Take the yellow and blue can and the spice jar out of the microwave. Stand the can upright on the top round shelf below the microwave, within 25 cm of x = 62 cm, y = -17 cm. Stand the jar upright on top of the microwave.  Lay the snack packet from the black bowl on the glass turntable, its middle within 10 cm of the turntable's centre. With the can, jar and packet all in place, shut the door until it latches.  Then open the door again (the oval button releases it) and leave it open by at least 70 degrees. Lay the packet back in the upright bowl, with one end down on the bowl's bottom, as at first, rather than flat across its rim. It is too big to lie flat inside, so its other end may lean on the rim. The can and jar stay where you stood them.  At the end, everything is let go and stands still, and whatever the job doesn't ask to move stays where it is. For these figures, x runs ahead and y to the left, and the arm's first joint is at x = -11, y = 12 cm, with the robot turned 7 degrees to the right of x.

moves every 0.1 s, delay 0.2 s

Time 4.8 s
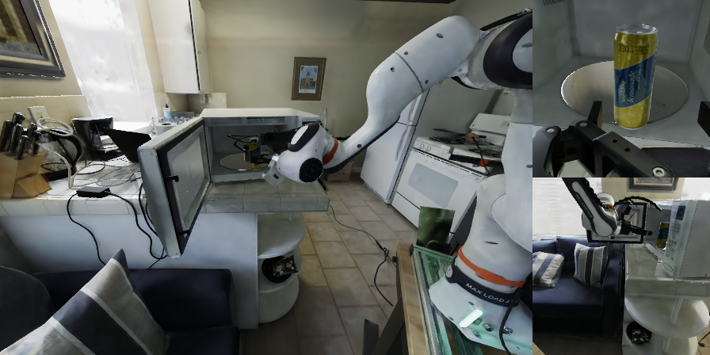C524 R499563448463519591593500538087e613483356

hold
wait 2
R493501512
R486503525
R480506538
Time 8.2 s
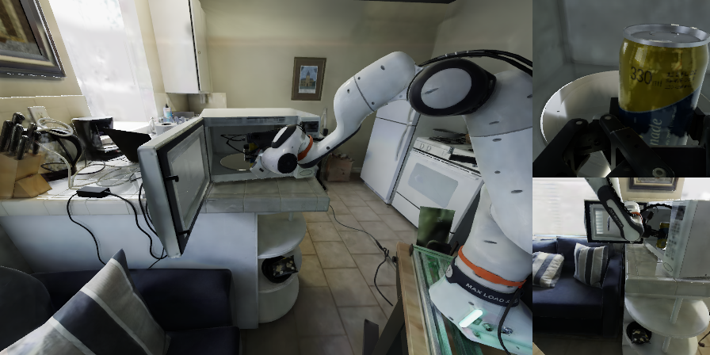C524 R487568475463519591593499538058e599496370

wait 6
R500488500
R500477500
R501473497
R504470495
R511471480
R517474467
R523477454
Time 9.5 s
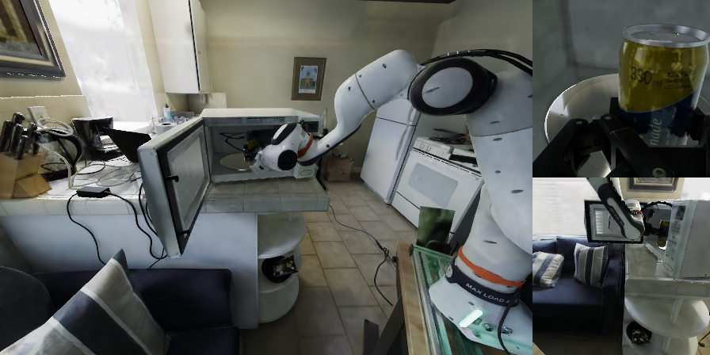C524 R485565474462520590592499539058e599496370

R524479456
R527481453501504501490
R529484452502505502490
R530487449502505502490
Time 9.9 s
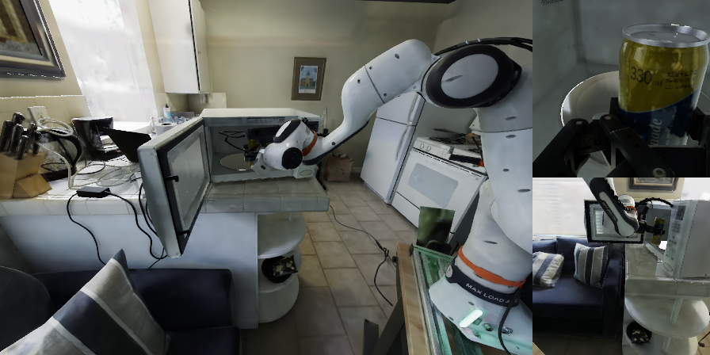C524 R487563464460521589591499541058e603491365

R527487456503505502490
R527488455503504502490
R527489455502505503490
R528490451502505503490
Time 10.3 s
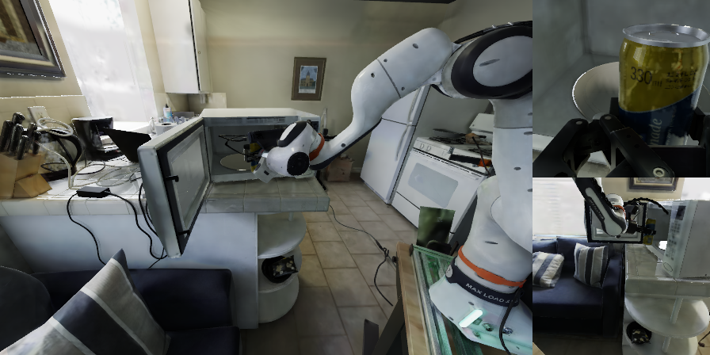C524 R490564451460522589591498541058e607487359

R526488459502505504490
R526488457503504504490
R527488457503504504490
R528490453503505503490
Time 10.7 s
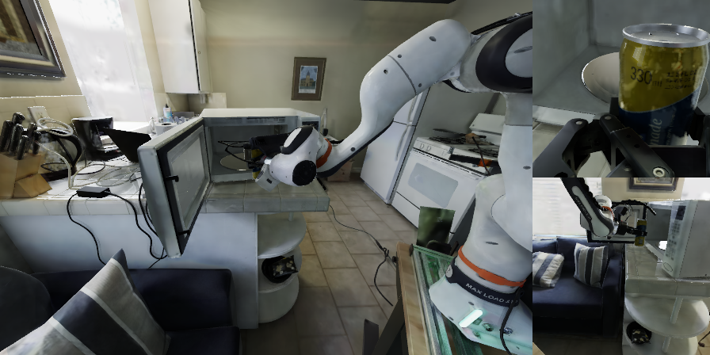C524 R492566439460522589591498541058e610484355

R526488460503505503490
R526488459503504504490
R527489458503504504490
R528490455503504504490
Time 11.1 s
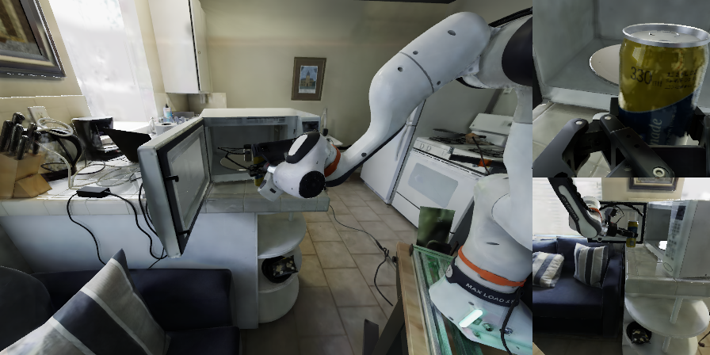C524 R495568427460522589591498541058e613482351

R527489463503505503490
R527494464503505503490
R528500466503505503490
R529506464503505504490
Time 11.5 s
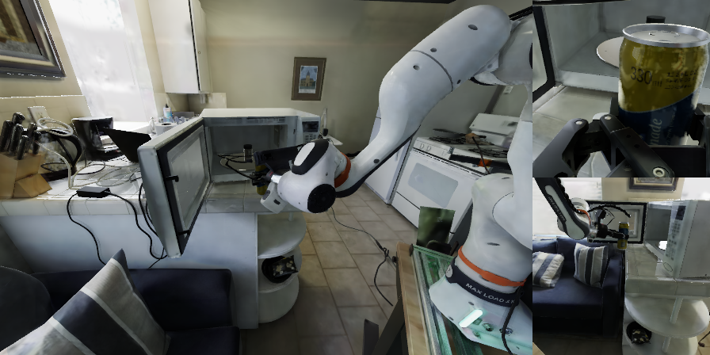C524 R497571416460523589591498541058e614481347

R526504470504505504490
R525511478504505504490
R523519486504506503490
R522528491503506503490
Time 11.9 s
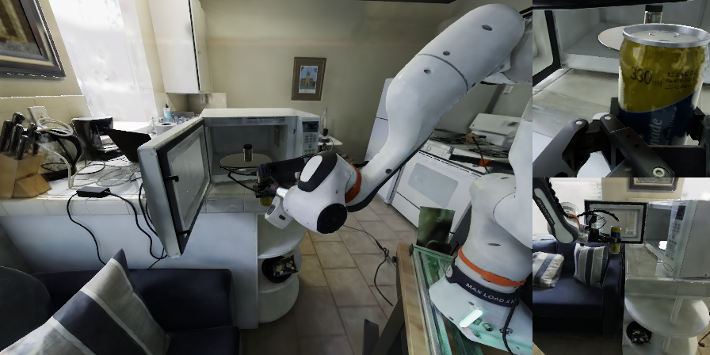C524 R501576406461523589591498540058e614481345

R519524494503506503490
R516526497504506503490
R515527500504506503490
R514531501505506503490
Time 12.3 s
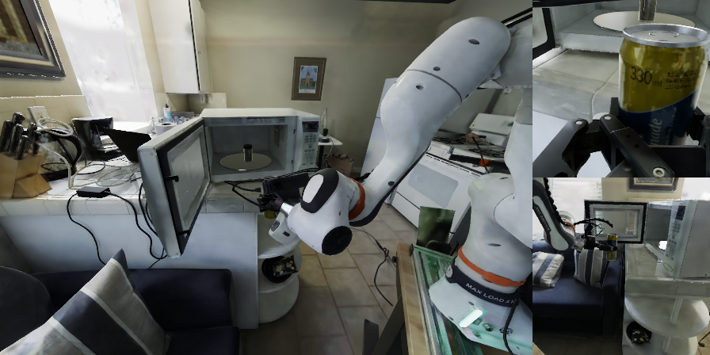C524 R505587402463523590592499538058e609483345

R511523502505505503490
R509524502505504504490
R506525502505504504490
R506528503505504504490
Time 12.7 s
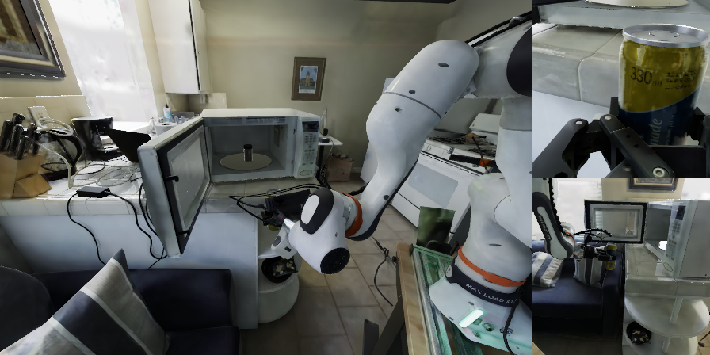C524 R509601402467524591594498535058e601488347

R504521503506503504490
R504523504506503504490
R504524504506503504490
R505528505506503504490
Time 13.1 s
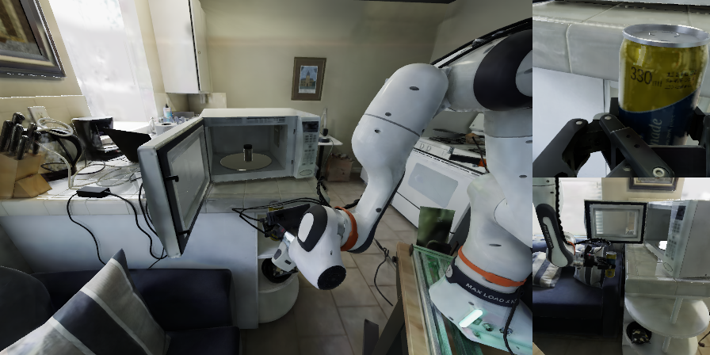C524 R511613402469525592595498532058e593495348

R504521504506502504490
R504523504506502504490
R504524504506503504490
R504528505506503503490
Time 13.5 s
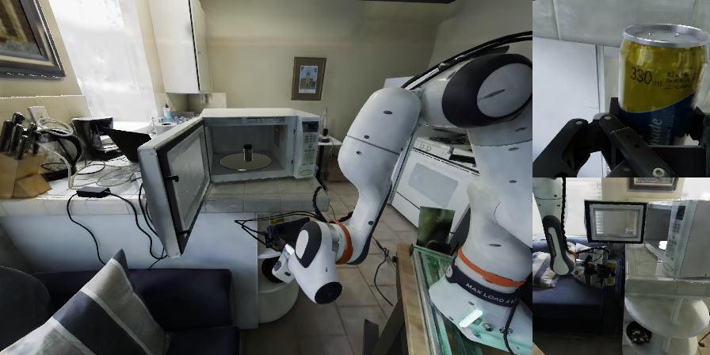C524 R513625402471525592595498531058e585502350

R503520505507502503490
R503521510507502503490
R503521516507502504490
R504524521507502504490
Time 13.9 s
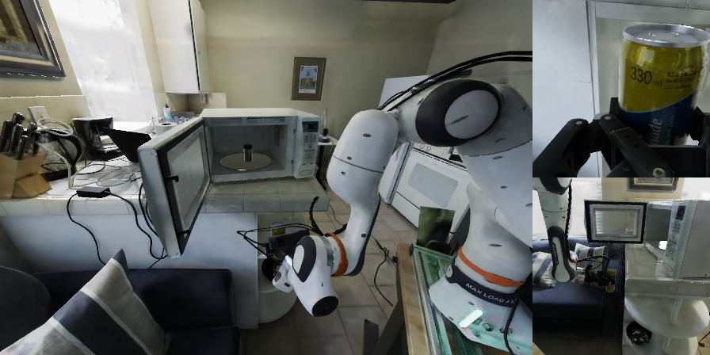C524 R514637403473525593596498529058e579511351

R503516519506502504490
R502510527506502504490
R500503535506501504490
R500500544506501503490
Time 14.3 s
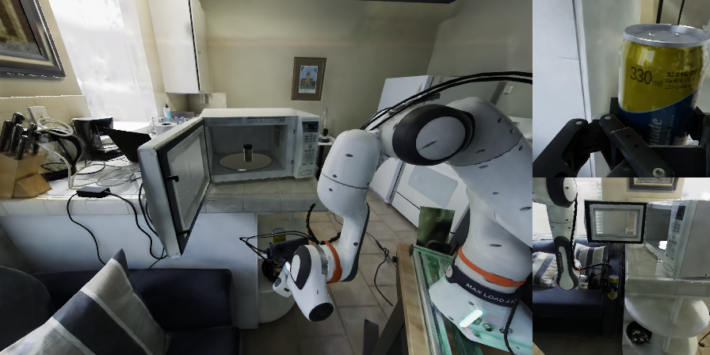C524 R516648408474525593596498527058e574519353

R501498540505501503490
R501497542503501503490
R501496543502501503490
R500495546502500503490
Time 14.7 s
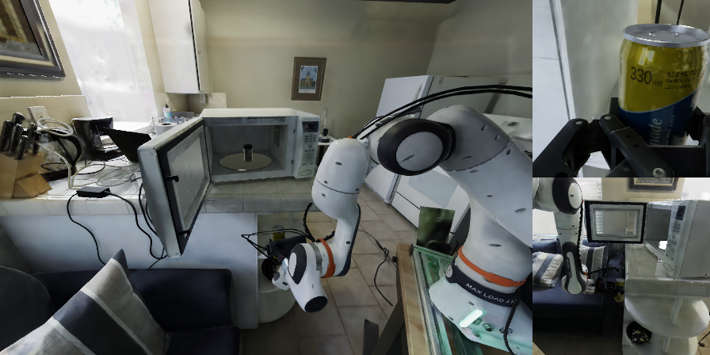C524 R516651420475521594596498526058e573524357

R500493539502500503490
R500496537502501503490
R500498534502501502490
R498497524502500502490
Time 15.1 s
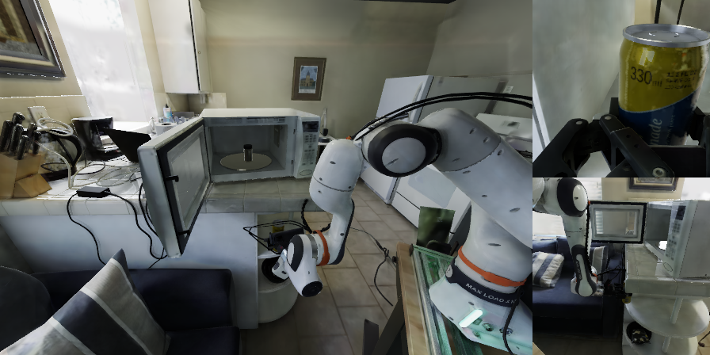C524 R516653432475521594596498526058e573526361

R498501521502500502490
R498503518502500503490
R499504516502500503490
R499501513503500503490
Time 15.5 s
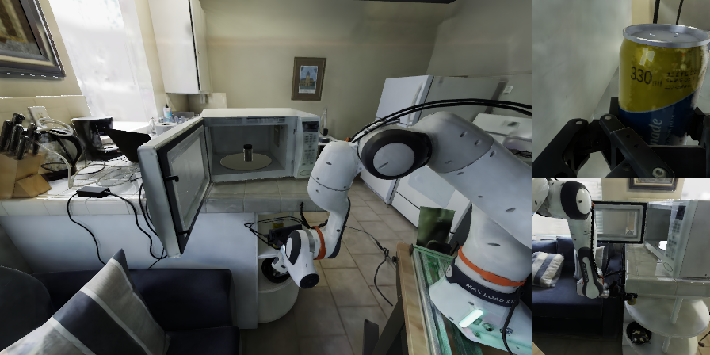C524 R516655438475522594597498526058e573529364

R499500510503500503490
R498499508502500503490
R498499506502500503490
R498497506502500503490
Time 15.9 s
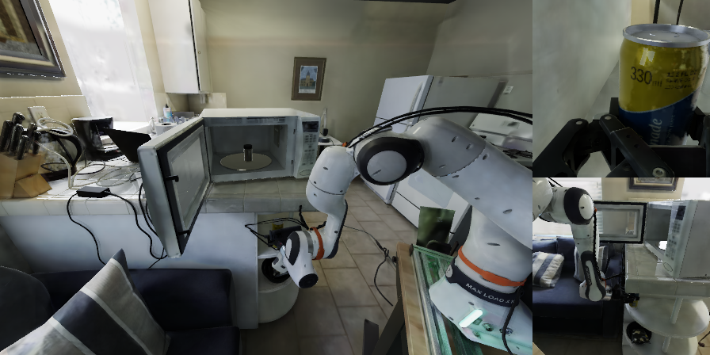C524 R516659441475521594596498526058e572533366

R499497505502500503490
R499498505502500503490
R500499504502500502490
R501499503
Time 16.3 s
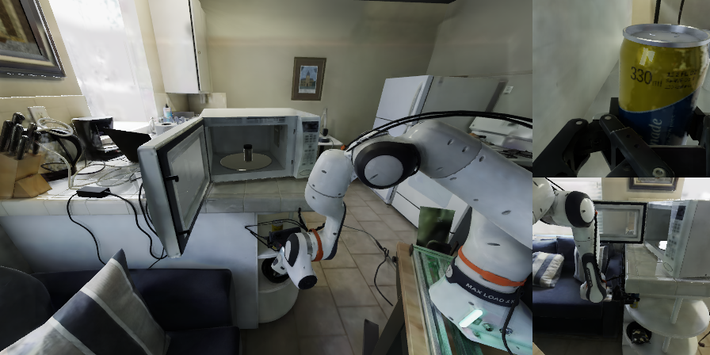C524 R516661442474521594596498526058e571535366

R501499503
R502499502
R502499502
R502499502
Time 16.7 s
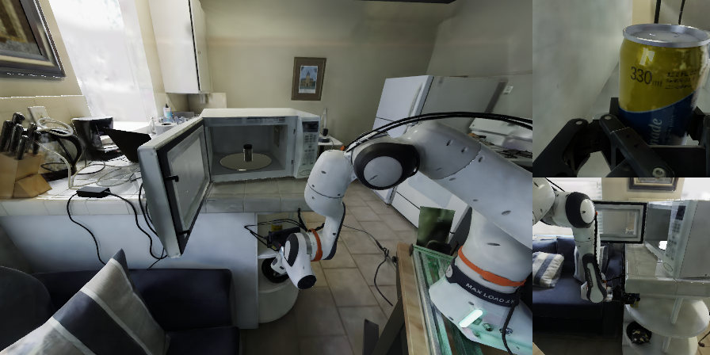C524 R515661442474520594596499527058e571535366

R502499501
R502499501
R503499501
R502499501
R502499501
R502499500
R502499500
R502499500
